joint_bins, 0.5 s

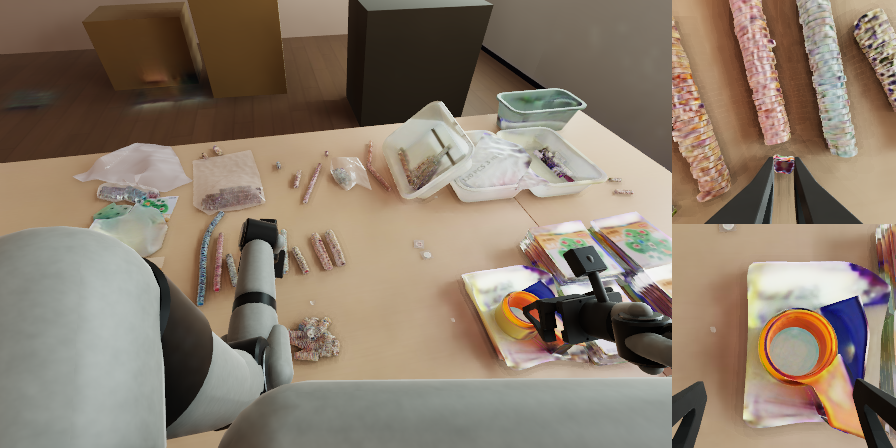R joints 49 44 47 -150 42 59 -15, 365 -331 175, 64 10 -76, 18 -98 1, 89. L joints -4 -7 9 -80 -30 61 -25, 560 222 18, 35 -3 -94, -7 -100 0, 12. Torso joints 704. Base. Camera 61 60 706, 70 -1 -72, -1 -100 0

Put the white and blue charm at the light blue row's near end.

128 128 128 128 128 128 128 253 128 128 128 128 128 128 128 78 128 128 128 128
